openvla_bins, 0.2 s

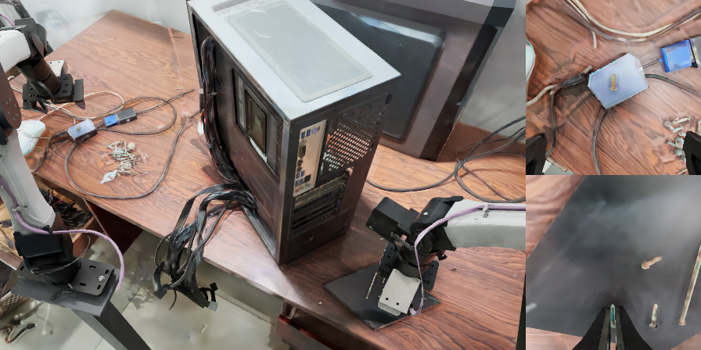R 285 229 827, 1 62 78, -89 -35 29, 3. L -518 -177 1020, -6 39 92, 98 -15 12, 89. Camera 827, 0 -61 -79

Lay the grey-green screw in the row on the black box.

128 128 128 128 128 128 0 128 128 128 128 128 128 255
